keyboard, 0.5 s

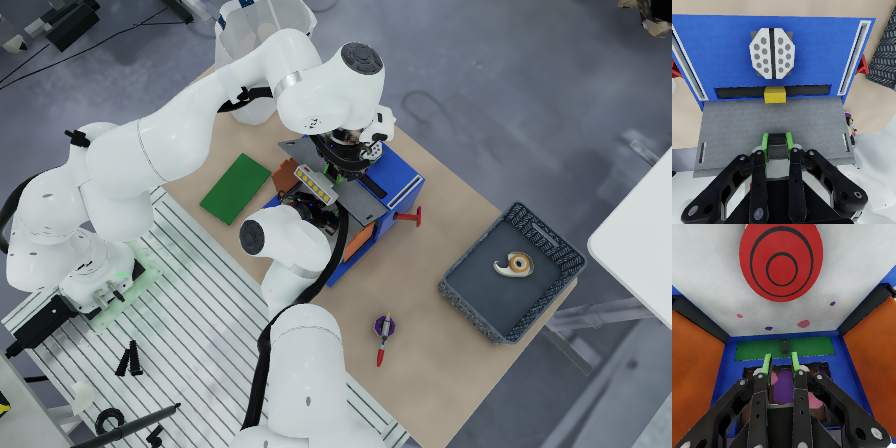R -16 1100 374, 41 81 42, -72 0 70, 28. L -1 925 398, -12 98 -13, 71 -1 -70, 27. Camera 1183, 0 96 29, 100 0 0

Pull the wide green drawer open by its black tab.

R> d11 f7 w16 L> a1 s2 x26
